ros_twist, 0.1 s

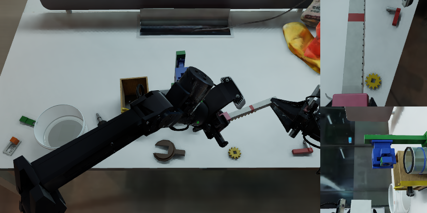R 390 -268 234, 60 80 -6, -4 -5 -100, 14. L 340 -136 232, 28 -69 -67, -90 -43 7, 23. Camera -4 -5 852, 51 4 -86, 6 -100 0

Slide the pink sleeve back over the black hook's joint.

right_twist: {linear: {x: -0.001, y: 0.004, z: -0.002}, angular: {x: 0.00, y: 0.00, z: 0.00}}
right_gripper: {position: 0.000}
left_twist: {linear: {x: -0.001, y: 0.001, z: -0.004}, angular: {x: 0.00, y: 0.00, z: 0.00}}
left_gripper: {position: 0.000}
